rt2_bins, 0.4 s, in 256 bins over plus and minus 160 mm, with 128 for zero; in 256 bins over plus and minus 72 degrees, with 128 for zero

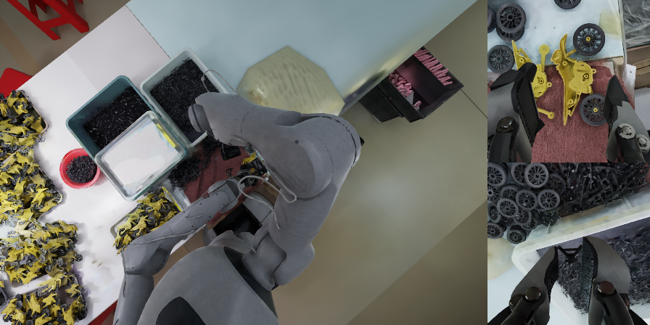R 388 -323 201, 1 0 -100, 35 94 0, 17. L 177 -344 82, -4 -69 -72, -99 11 -5, 51. Camera 206 -293 930, 4 -3 -100, -64 -77 0

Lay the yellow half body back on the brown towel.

0 128 128 129 128 128 128 255 126 129 110 130 132 128 149
